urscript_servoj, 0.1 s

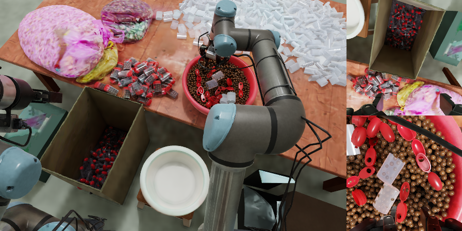R joints 90 -48 62 -104 -90 22, 765 -176 116, 0 0 -100, 38 93 0, 41. L joints 72 -125 113 -103 -83 -16, 377 357 407, 45 -1 -89, 0 100 -1, 87. Camera 51 -22 1014, 44 1 -90, 6 -100 2
servoj([1.5666, -0.8330, 1.0851, -1.8200, -1.5746, 0.3837]) # right
rq_move(135) # right
servoj([1.2583, -2.1856, 1.9645, -1.7997, -1.4407, -0.2829]) # left
rq_move(0) # left

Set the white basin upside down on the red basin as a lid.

servoj([1.5690, -1.0192, 1.2495, -1.7989, -1.5751, 0.1713]) # right
rq_move(91) # right
